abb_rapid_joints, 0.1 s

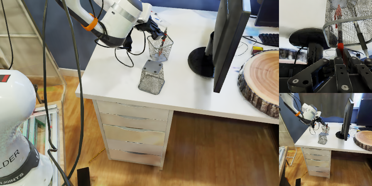R joints 90 52 -53 -113 -44 181 107, 549 460 147, 73 5 -69, -1 100 6, 10. Camera 251 -308 745, 16 62 -77, 97 -25 0
MoveAbsJ [89.9,51.8,-53.0,-113.4,-44.1,181.4,107.3], vmax, fine, tool0;
g_MoveTo 9.5;

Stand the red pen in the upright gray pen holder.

MoveAbsJ [89.3,57.3,-53.3,-110.7,-42.6,184.1,110.1], vmax, fine, tool0;
g_MoveTo 0.3;
